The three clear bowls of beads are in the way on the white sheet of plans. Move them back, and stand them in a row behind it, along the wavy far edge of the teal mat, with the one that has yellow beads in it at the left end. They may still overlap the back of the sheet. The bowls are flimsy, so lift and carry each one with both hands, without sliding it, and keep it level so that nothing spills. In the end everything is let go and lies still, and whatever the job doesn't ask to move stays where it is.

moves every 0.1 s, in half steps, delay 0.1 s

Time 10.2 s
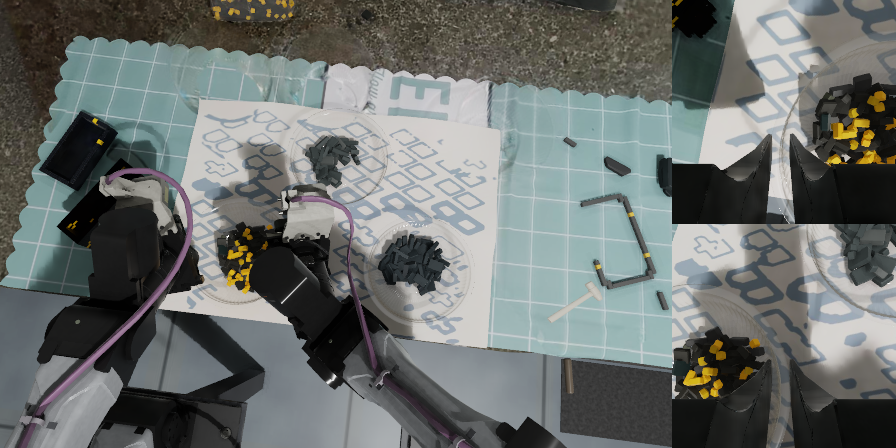C578 R479677287474554580596521517013 L443679280500580561598489516013

R501470512508504501490 L499476514508498501490
R501474512508504501490 L497478512508498501490
R499482508 L495486507
R499490506 L496494502
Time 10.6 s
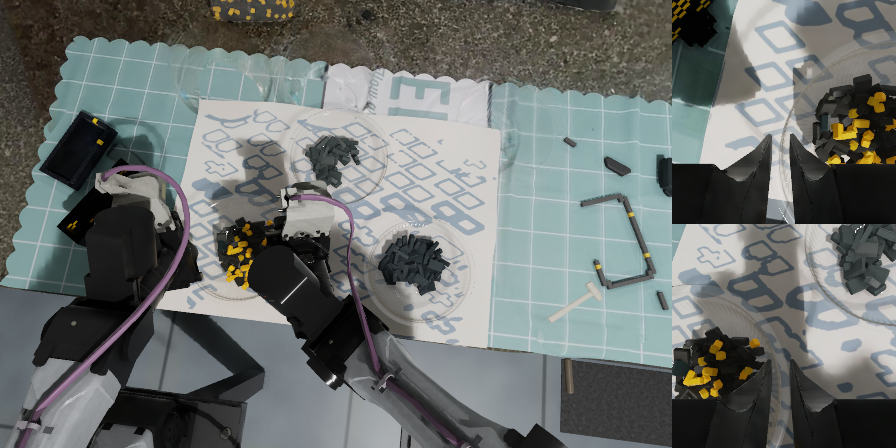C578 R479674288475552582597520516013 L443676282500578563598488515013

R500496504
hold
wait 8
R495474509502500504490 L497480512504498500490
R492448517507502509490 L499456524508498499490
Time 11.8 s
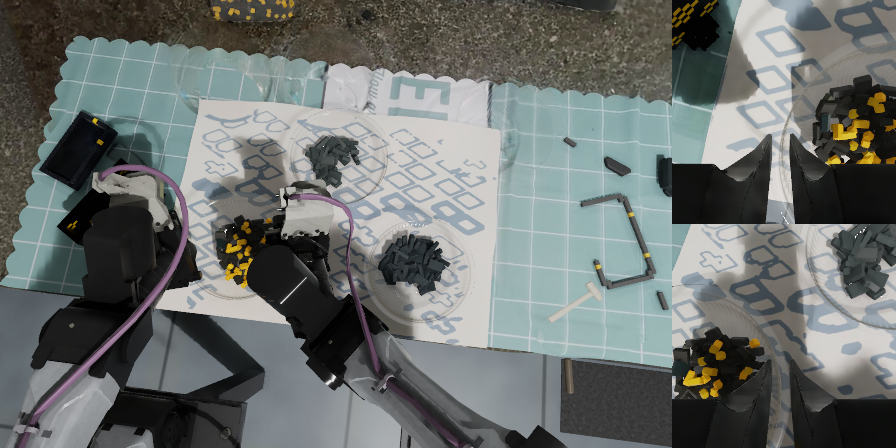C578 R479673289475551583597521516013 L442675282499577564598488516013

R490420535509502509490 L500434540508500499490
R491406551507504509490 L503426550
R497426571503502506490 L502448560496502496490
R502452580498502502490 L503474564487504495490
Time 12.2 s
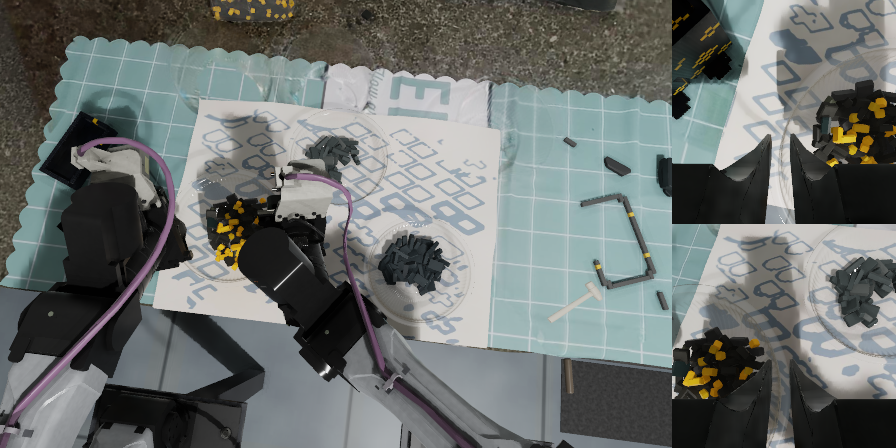C578 R478662295477546586597522514013 L441663289496573568598489517013

R501482564494500501490 L503504544483504496490
R497504565492498499490 L498526542482506498490
R497512573492498499490 L497530553482508498490
R499512570494498499490 L499530550484508498490
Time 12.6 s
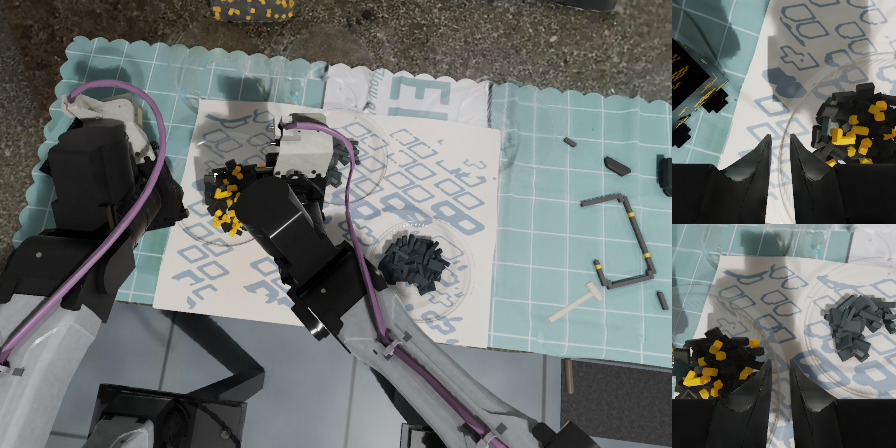C578 R478657306479548585597522511013 L441658301497575566598488518013

R501508570 L502528556488510497490
R499504572498500500490 L502524560492512499490
R498502579 L503522570494514499490
R498504579500500500490 L501522572494514499490
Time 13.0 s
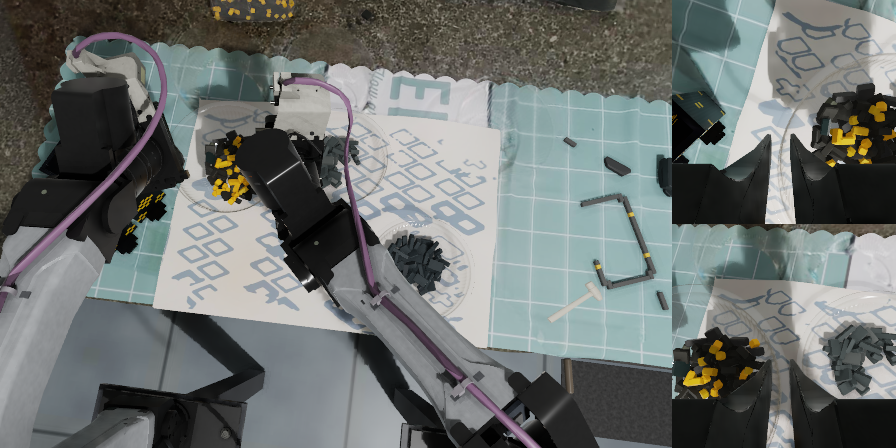C578 R477657317481549585597522509013 L441658313497576565598488518014

R496504579 L502522574494514499490
R496504577500500502490 L503522572494514499490
R496506577 L504524574494516499490
R494506577498500502490 L504526576494516499490
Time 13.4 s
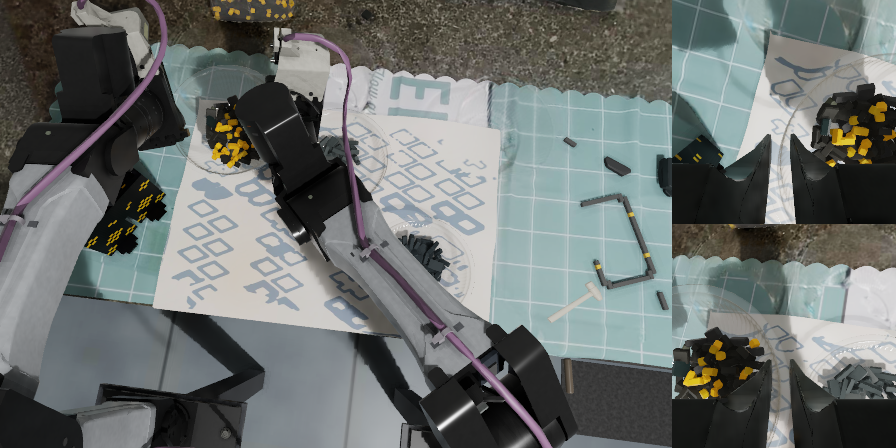C578 R477656330484547587597522506013 L440657327499574567598489514014

R493508567 L505528564494516497490
R491510565 L503530564494514497490
R491510569496496502490 L503528568492516499490
R492512555496496502490 L505530552492514499490
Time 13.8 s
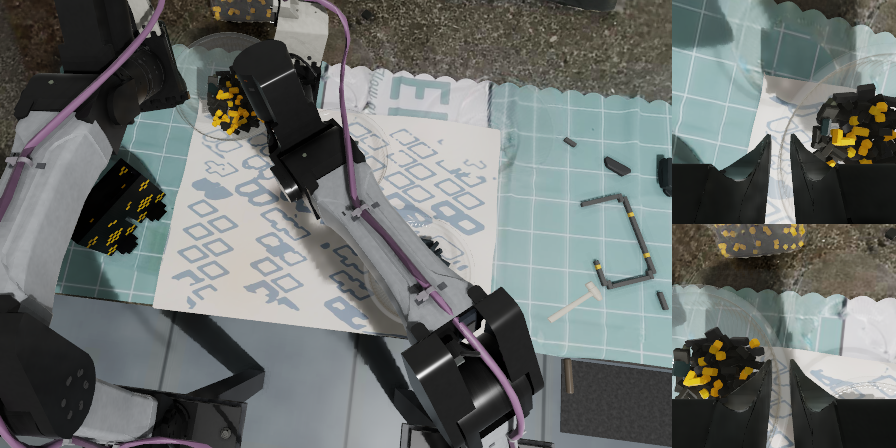C578 R477655342487546588598522503013 L440656340502573568599488511014

R491516553496494502490 L505534550492514499490
R490516555496494502490 L503534552492514497490
R490526563496494502490 L504544558490514497490
R492540563494494501490 L506560554488514497490
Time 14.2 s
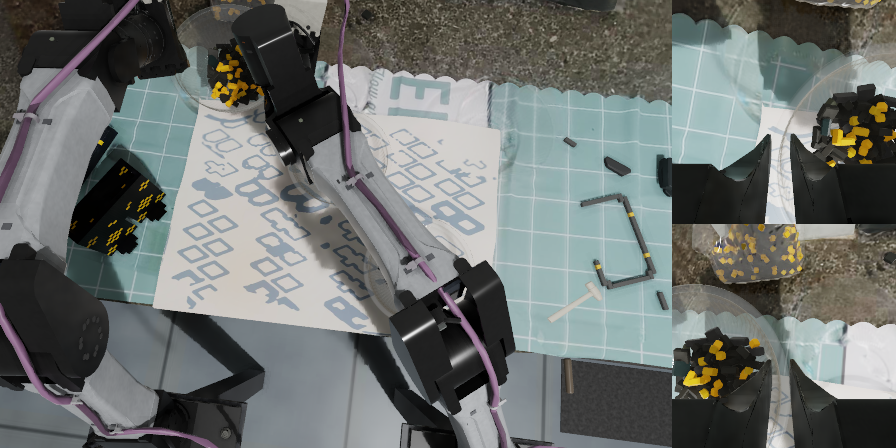C578 R477654352489546588598522501013 L440655351503573569599489508014

R494564557492492501490 L507586544484514498490
R496582555490492499490 L506602538481512496490
R498574536490492499490 L508594519481512496490
R500580522490492497490 L510596503481512496490
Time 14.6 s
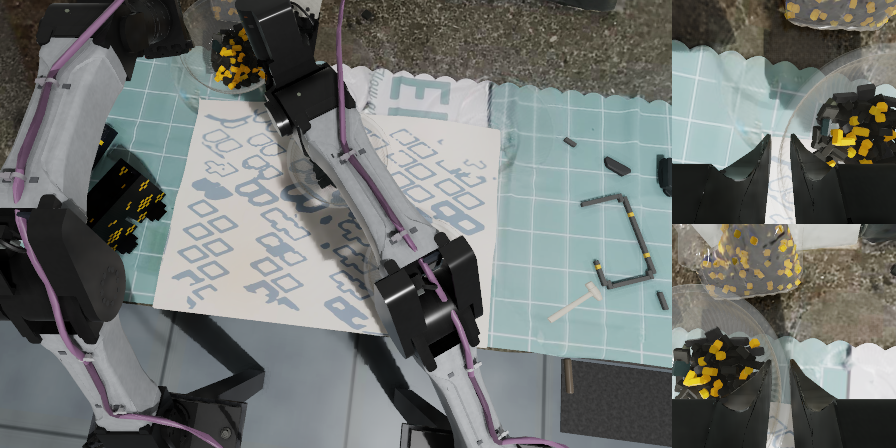C578 R476661361490548587598522500013 L439662360503574567599489507014

R503576514490492497490 L512590495483512496490
R507576513490494497490 L512586495485514495490
R507576511490494497490 L511586493483514496490
R507578507490494497490 L513584493486514497490
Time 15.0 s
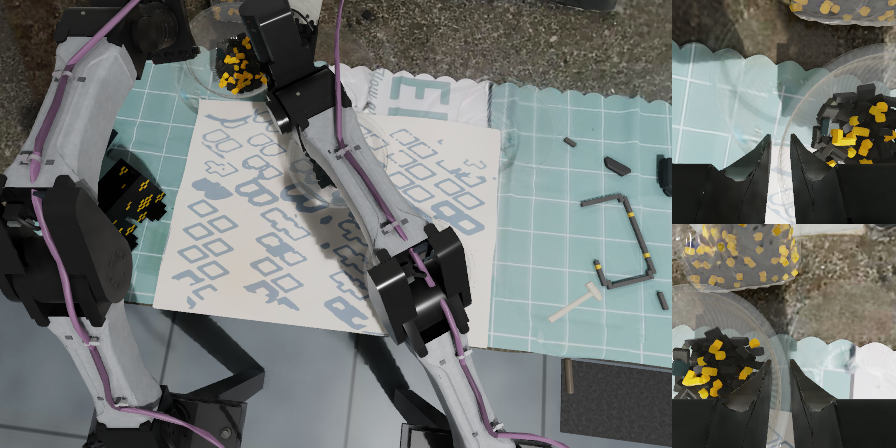C578 R476668362490551586598521500013 L439670361504577564599489508014

R505572506492492497490 L512578495490512497490
R507566505494492499490 L512572495492512497490
R506564499492492497490 L511570487490512497490
R506572495489492495490 L510578483488512497490
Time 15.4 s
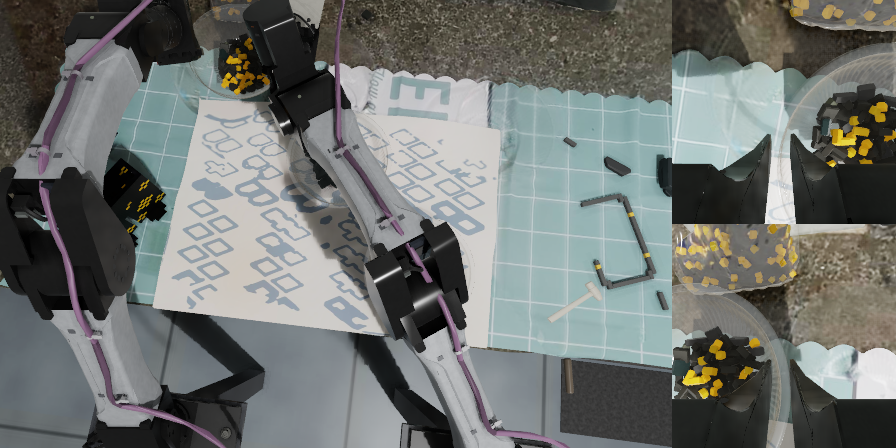C578 R476671364489549587598521500013 L439673364504576565599489507014

R503572494489492495490 L512580483488512497490
R504574496490492497490 L510582483488512497490
R503572494488492497490 L510578481486512497490
R501562494490492497490 L510570483488510497490
